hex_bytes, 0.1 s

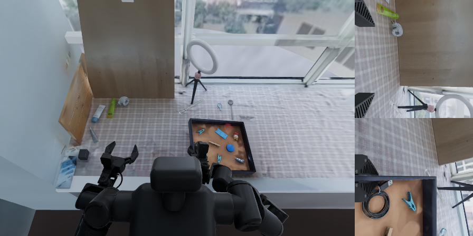R 104 1126 506, -16 63 76, 98 19 5, 8. L -253 1037 499, 17 27 95, 98 -2 -17, 108. Camera 1215, 1 85 53, 100 -2 0

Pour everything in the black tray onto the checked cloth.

8158027EC7F780F80CFFF8197EF7F7800800800000
